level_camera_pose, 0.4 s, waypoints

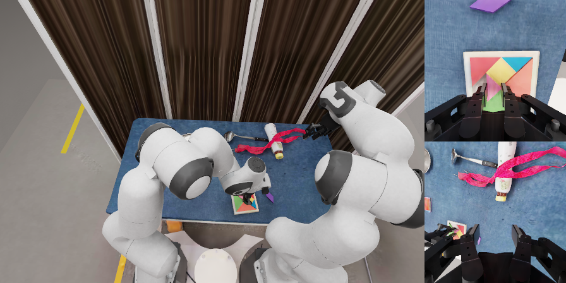R 462 842 601, -35 94 2, 92 33 22, 50. L 180 1081 407, 0 100 0, 12 0 -99, 21. Camera 1111, 2 83 56, 100 -2 0
R616710400465594502592533522050 L545770352500600500512500401021

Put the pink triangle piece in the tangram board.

L545770352500600500513500401036
